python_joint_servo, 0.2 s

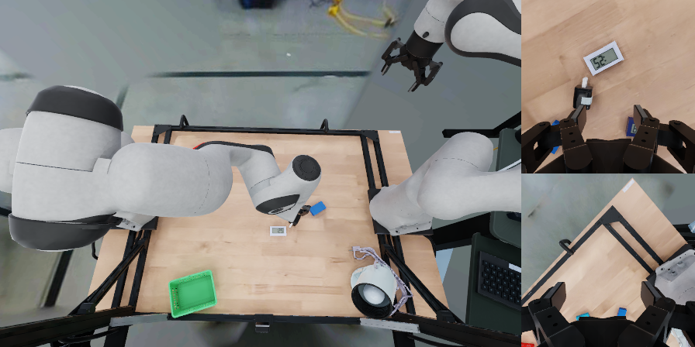R joints -37 -53 -27 -149 -22 99 38, 296 -375 397, 0 0 -100, -70 -71 0, 85. L joints -50 30 47 -128 -36 141 93, -14 -70 105, 0 3 -100, 43 90 3, 56. Camera -258 30 930, 41 -1 -91, 2 -100 2
right.servo_j([-0.654, -0.925, -0.471, -2.603, -0.380, 1.720, 0.669])
right.gripper.move(0.085)
left.servo_j([-0.881, 0.515, 0.826, -2.225, -0.620, 2.459, 1.631])
left.gripper.move(0.056)

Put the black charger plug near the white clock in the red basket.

left.servo_j([-0.823, 0.581, 0.757, -2.142, -0.658, 2.463, 1.706])
